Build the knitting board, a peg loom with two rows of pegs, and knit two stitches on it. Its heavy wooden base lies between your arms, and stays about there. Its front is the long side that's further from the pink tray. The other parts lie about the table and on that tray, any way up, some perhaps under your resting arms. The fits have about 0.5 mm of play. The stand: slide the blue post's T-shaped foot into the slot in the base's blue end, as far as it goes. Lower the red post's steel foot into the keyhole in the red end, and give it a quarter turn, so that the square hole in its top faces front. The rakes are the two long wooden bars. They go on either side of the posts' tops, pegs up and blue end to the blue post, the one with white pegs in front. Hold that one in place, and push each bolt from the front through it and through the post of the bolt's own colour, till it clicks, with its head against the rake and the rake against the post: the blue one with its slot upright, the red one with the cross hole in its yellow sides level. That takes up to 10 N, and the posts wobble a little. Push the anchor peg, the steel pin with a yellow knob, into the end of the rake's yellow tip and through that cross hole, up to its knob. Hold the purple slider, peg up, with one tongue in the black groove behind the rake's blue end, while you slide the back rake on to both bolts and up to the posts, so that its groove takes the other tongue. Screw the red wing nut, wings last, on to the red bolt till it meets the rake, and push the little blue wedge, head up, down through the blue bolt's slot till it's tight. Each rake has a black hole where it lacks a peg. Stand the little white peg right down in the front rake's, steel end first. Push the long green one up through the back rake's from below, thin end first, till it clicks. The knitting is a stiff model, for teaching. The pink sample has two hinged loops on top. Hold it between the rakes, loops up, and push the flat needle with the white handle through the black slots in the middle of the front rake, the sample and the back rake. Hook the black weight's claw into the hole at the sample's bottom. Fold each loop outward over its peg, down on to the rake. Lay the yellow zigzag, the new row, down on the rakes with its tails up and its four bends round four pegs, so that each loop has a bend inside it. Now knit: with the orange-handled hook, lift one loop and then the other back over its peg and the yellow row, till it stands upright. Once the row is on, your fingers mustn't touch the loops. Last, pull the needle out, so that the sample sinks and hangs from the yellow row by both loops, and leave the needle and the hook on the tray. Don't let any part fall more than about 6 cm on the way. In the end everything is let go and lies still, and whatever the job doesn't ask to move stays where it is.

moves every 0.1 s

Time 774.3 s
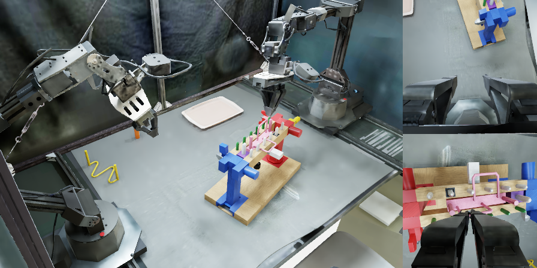C537 R547634444497595470568524569000 L472619407540588526447499585036

R503495499
R503495499
R503495499
R502495500
R502495499
R502495499
R502495499
R502496500
R502496500
R502496500
R502501498
R502506496
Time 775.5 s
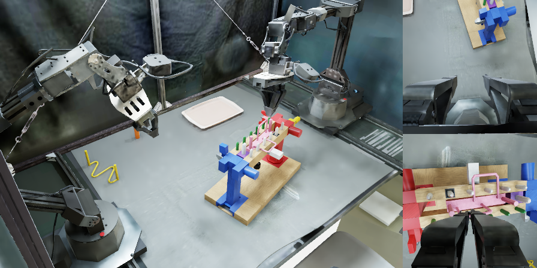C537 R547635444497595469568524569000 L473620407540588526447499585036

R501508495
R502506497
R502506496
R503507495
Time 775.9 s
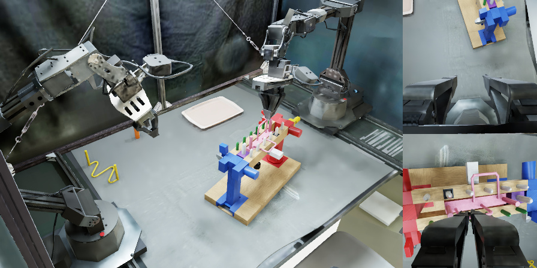C537 R546637444496595468569525568000 L473620407540588526447499585036

R503508495
R503509494
R503510494
R503510495
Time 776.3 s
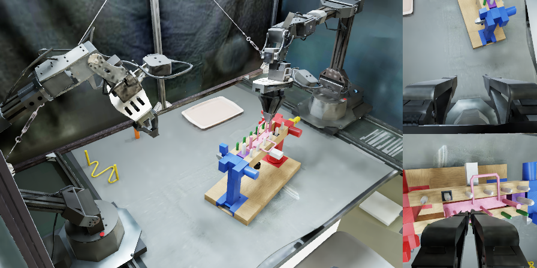C537 R546638443496595468569526568000 L473620407540588526447499585036

R503507496
R503505496
R502505497
R503504497
R503504497
R502504497
R503504497
R503504497
R503504498
R503504497
R503504497
R503504497
R503504497
R503504497
R502503497
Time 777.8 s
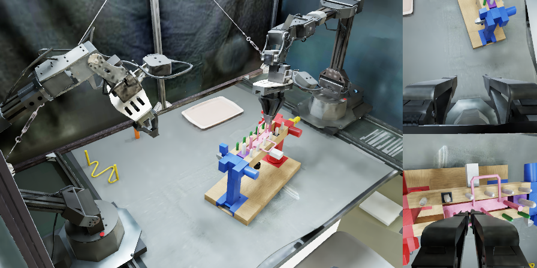C537 R546639442496595468568526568000 L473620407540588526447499585036

R502502498
R502502498
R502502498
R502502498
R502502498
R502502498
R502502498
R502502498
R502502498
R502502497
R502503497
R501501499
hold
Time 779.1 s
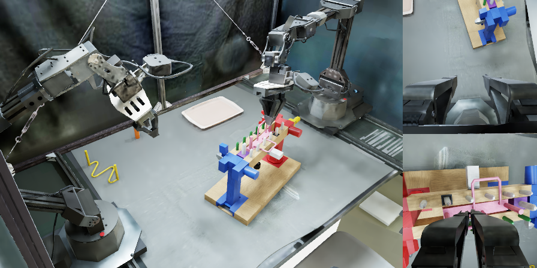C537 R547640442497595468568525569000 L473620407540588526447499585036

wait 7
R497501503
R495502505
R492502507
R490502509
R488503510
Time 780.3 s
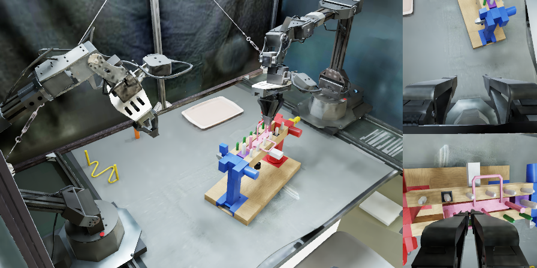C537 R545641443497595468567525570000 L473620407540588526447499585036

R487503511
R486506511
R487508512
R488507511
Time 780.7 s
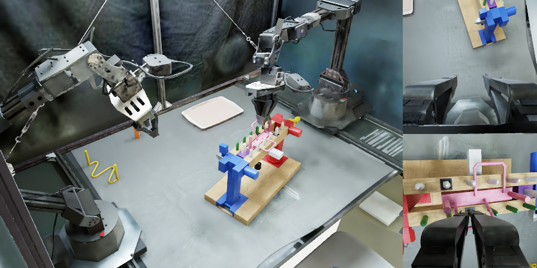C537 R542643446498595468567525570000 L473620407540588526447499585036

R490505509
R491498510
R491492512
R489495512
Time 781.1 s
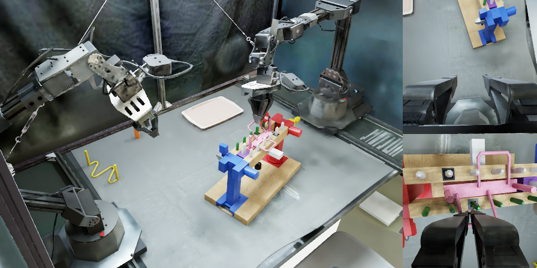C537 R540643449499595469568524570000 L473620407540588526447499585036

R487498510
R488504508
R488509507
R492512505
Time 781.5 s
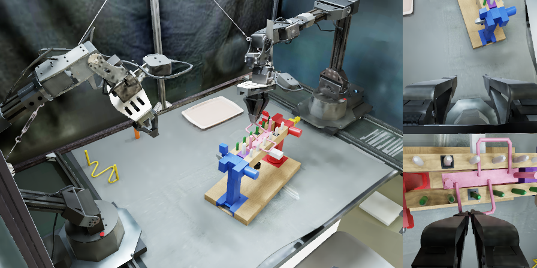C537 R537645451498595468567525570000 L473620407540588526447499585036

R493514505
R495512504
R496513504
R497508503
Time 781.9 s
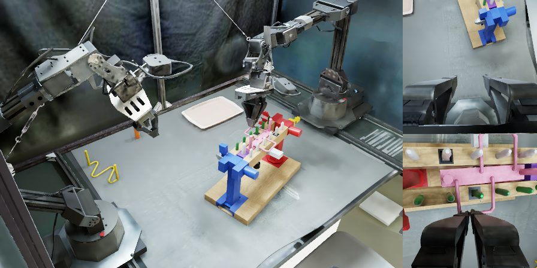C537 R536648451497595468567526569000 L473620407540588526447499585036

R498507503
R495496507
R491487510
R487478513
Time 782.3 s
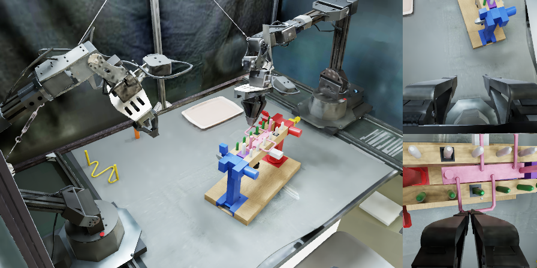C537 R536647452498595468568524570000 L473620407540588526447499585036

R484470514
R488477509
R492488505
R494494502
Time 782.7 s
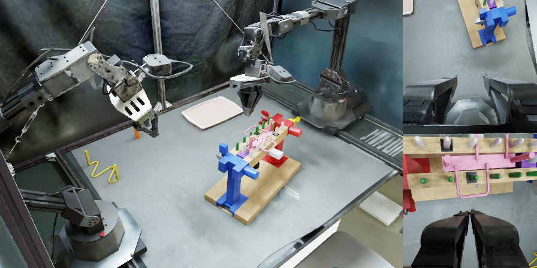C537 R534641455499595469568524569000 L473620407540588526447499585036

R495495502
R495495502
R494495502
R494495501
R495495502
R495496502
R495495502
R495495502
R496496502
R495495502
R495496502
R497480504499504501500 L499493507499494500500
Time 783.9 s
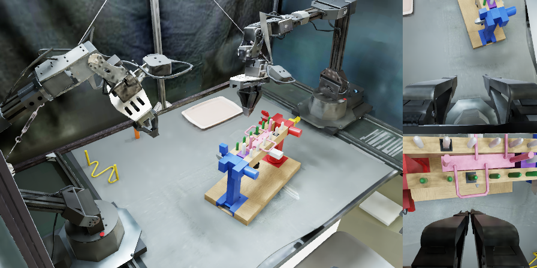C537 R533641455499595469568524569000 L473619407540588526447499585036

R499465506500508500500 L499485513498490501500
R506457510500513500500 L497491519497485502496
R513454514499516500500 L496500521497483502500
R512459513499514502500 L496504518498486501500
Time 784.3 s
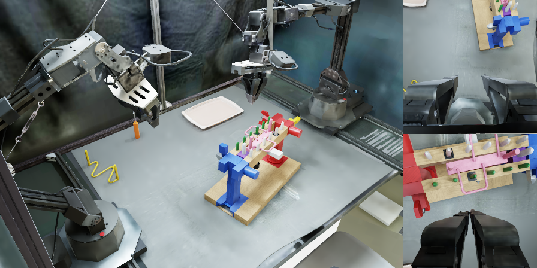C537 R537631458498595470579520558000 L472617412534590529433501575033

R515463515499516501500 L495508520498485501500
R519463516499518501500 L494512523497483502500
R516471512498513501500 L495511518498487502500
R518475513498514501500 L492516518497486502500
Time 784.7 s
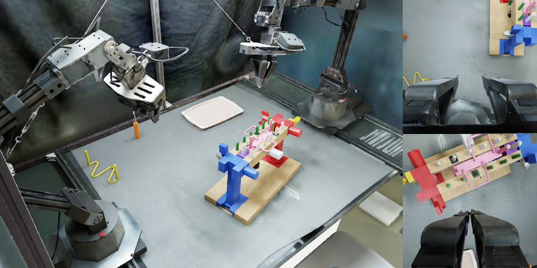C537 R542621463492595470589520541000 L470619419528591532422503562033

R522477517499518499500 L489521521497483502500
R526475520499521499500 L485525526497479502500
R527476521498521499500 L484527525496478502500
R526479521498521499500 L481529524496478502500
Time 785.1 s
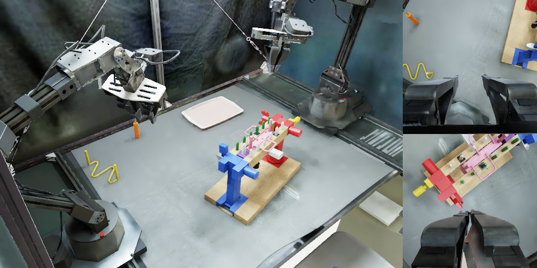C537 R551613469487595471597518517000 L466627427519592534409504541033

R526482522498521499500 L479531523496479502500
R525486522497521499500 L477533521497479503500
R525488522497521499500 L476533519497479502500
R515493514498514499500 L483522512498487502500
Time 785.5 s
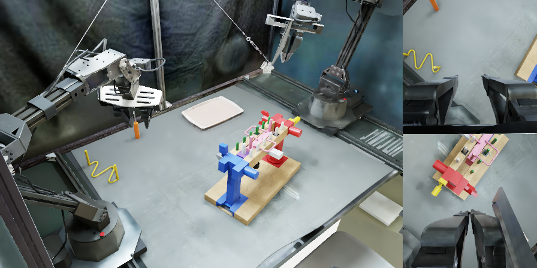C537 R560609476482594472598516491000 L459637434509594534402503517033

R515495513498513499500 L481523510498486502500
R517496516498517499500 L479528511498484502500
R514496513498513500500 L482524508498487501500
R514497513498513499500 L479525508498487501500
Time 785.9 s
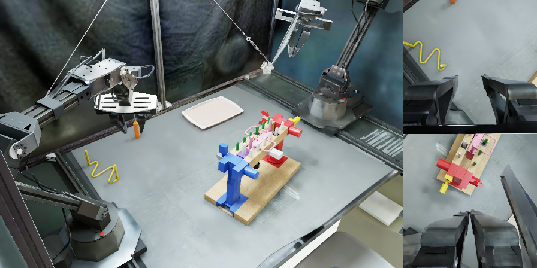C537 R566607481479594472595514474000 L454644438503594533400503501033

R515499516497516498500 L477529507498485501500
R513500514498513499500 L479526506498486501500
R512501513498513500500 L478528503498487502500
R513503514497515499500 L476532502497486502500
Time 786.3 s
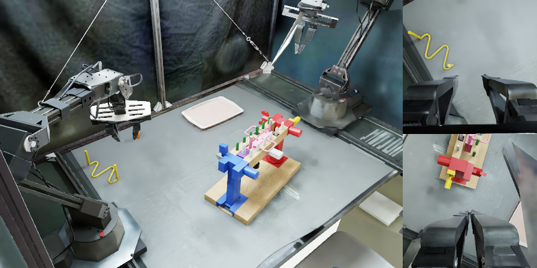C537 R572607486475593472589511457000 L447653440497595531401502484033

R512503513497514499500 L477530502497486501500
R512505514497514499500 L477532500498487501500
R513508515496516498500 L477535499498487501500
R510507513497514499500 L481530498498490501500
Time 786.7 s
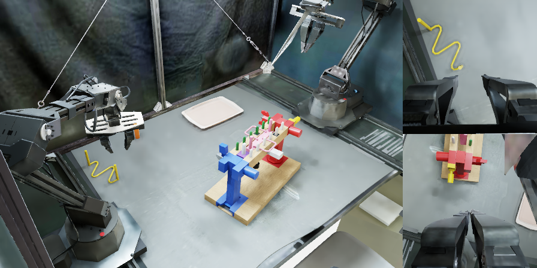C537 R578608491472592472580506441000 L440664441492596527405501468033

R509511513497515499500 L484528498499493500500
R510514513496515499500 L488526497499495500500
R508513511497513499500 L490523497499496500500
R504513508498510499500 L493514496
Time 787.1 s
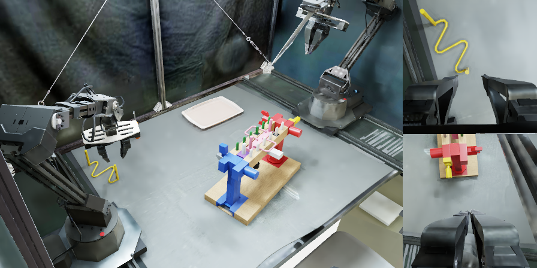C537 R582612495469591472569502428000 L436672441491596526407501463033

R501514505499507499500 L496507496
R500514504499505500500 L497503497
R499512503499505500500 L497503496
R498511503500504500500 L497503496
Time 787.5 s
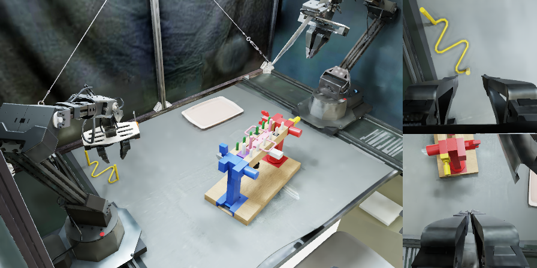C537 R584616497468590472565500424000 L436673441491596526407501463033

R498510503500504500500 L497502497
R498510502500504499500 L497502497
R498509503500504499500 L497502497
R496507502500504500500 L497502497
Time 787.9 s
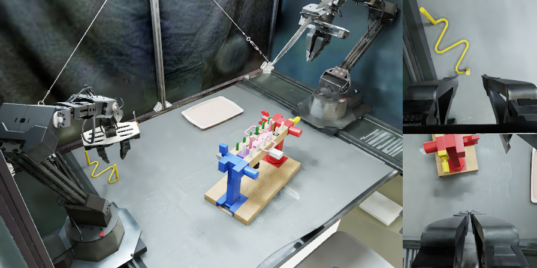C537 R585619497467590472563499423000 L436673441491596526407501463033

R496505500 L497502497
R496503500 L497502497
R496502500 L497502497
R496502499 L498501497
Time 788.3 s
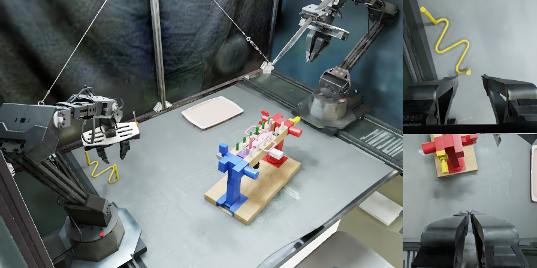C537 R585619498467590472562498421000 L436673441491596526407501462033

R496502499 L499501497
R495502500 L498501497
R496502500 L498501497
R496502500 L499501497
R495501499 L499500498
R495501500 L499501497
R495501500 L499501497
R495501500 L499500498
R495502500 L499501498
R495502499 L498500498
R496502499 L499501497
R496501500 L499501497
R496501500 L498501498
R496501500 L499501497
R496501500 L498500498
R496501500 L499501498
R496501500 L498508499
R496502500 L497514501
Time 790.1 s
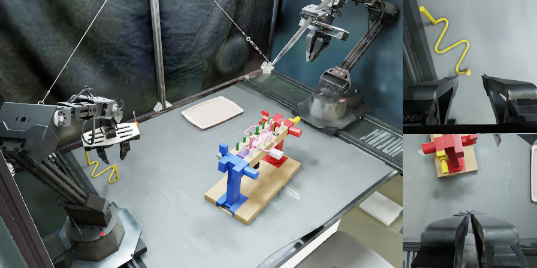C537 R585619498467590472562498421000 L436674441491596526407501463033

R496501500 L497512500
R497501500 L497512500
R497500500 L498512500
R497501500 L497512500
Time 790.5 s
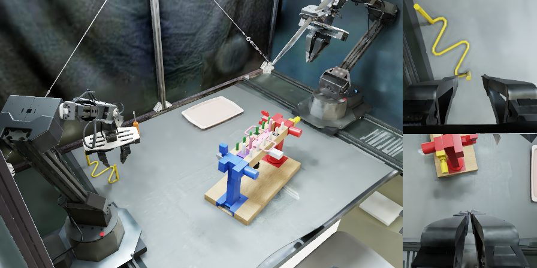C537 R585619498467590472562499421000 L435678442491596526407501463033

R497501500 L497509499
R497501500 L498508499
R497500500 L498508499
R497500500 L498509499
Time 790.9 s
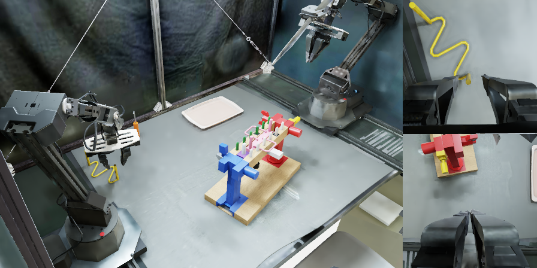C537 R585619497467590472562499421000 L435681443491596526407501463033

R498501500 L497510499
R497500500 L497507499
R498501500 L498504498
R498501500 L499501497
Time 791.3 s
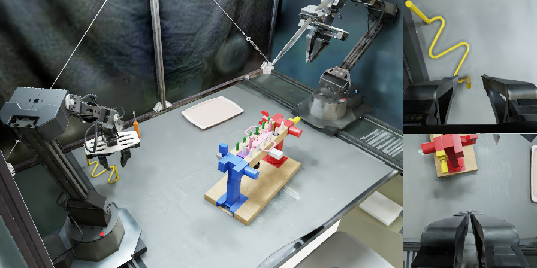C537 R585619498467590472562499421000 L435683444490596526407501462033

R497500500 L498501496
R497500500 L498501496
R498501500 L499501497
R498501500 L499501497
R498500500 L499501497
R497500500 L498501497
R498500500 L499501497
R498501500 L499500497
R497500500 L499501497
R497500500 L499501497
R498501500 L499501497
R497500500 L499501496
R498500500 L498501496
R498501500 L498501496
R497500500 L499500497
R498501500 L499501497
R498501500 L499501497
R498501500 L499501497
R498500500 L499501497
R498500500 L499501497
R498501500 L499500497
R498500500 L499501497
R498500500 L499500497
R498501500 L499500497
R498500500 L499500498
R498500500 L499500498
R498501500 L499500498500500501468
R498501500 L499500498500500501468
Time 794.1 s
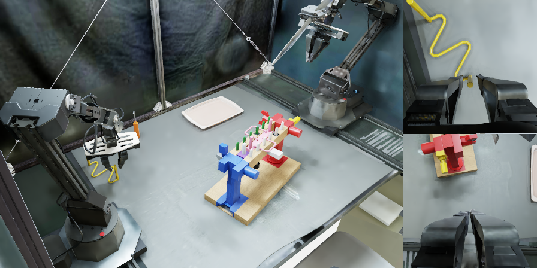C537 R585619498467590472562499421000 L434683443490596525408500462013

R498500500 L500500498500500500483
R498501500 L500500498500500500495
R498500500 L500500499500500500495
R498500500 L500500498500500500495
R498501500
R498500500 L501500498
R497500500 L500500498
R498501500 L500500498
R498501500
R498500500 L500500498
R497500500 L500500498
R498500500
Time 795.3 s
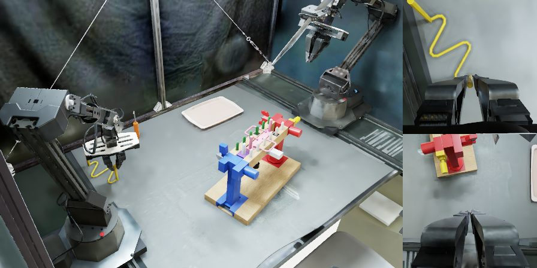C537 R585619498467590472562499421000 L434683443490596525408500462007

R497500500
R497500499
R497500500
R498500500
R498501500
R498500500
R497500500 L501488500
R498500500 L500476500
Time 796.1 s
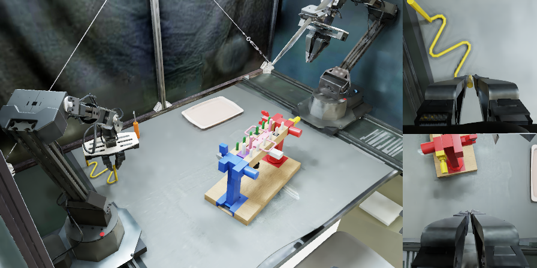C537 R585619498467590472562499421000 L434681442489596525408500461007

R498501500 L506460508501503500495
R497500500 L511451514501506500495
R498500500 L523449520500513500495
R498501500 L532450524500518500495
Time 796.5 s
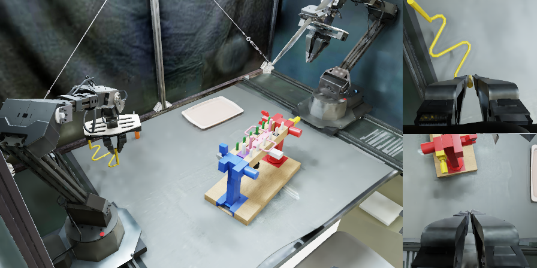C537 R585619498467590472562499421000 L438666446491596525404499471007

R498500500 L539454524500521499495
R498500500 L541459523500522499495
R498500500 L542462519500522499495
R498500500 L543465516500522500495
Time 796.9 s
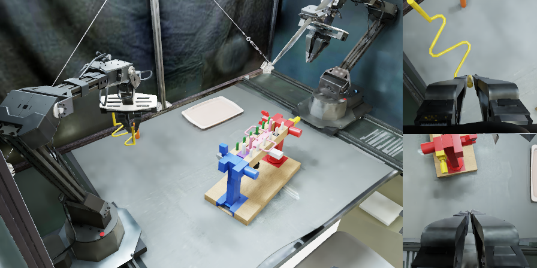C537 R585619498467590472562499421000 L452653452498597525400499498007

R498500500 L545466513500522499495
R498501500 L546468511500522499495
R498500500 L544471507501521499495
R498500500 L542473505501520499495
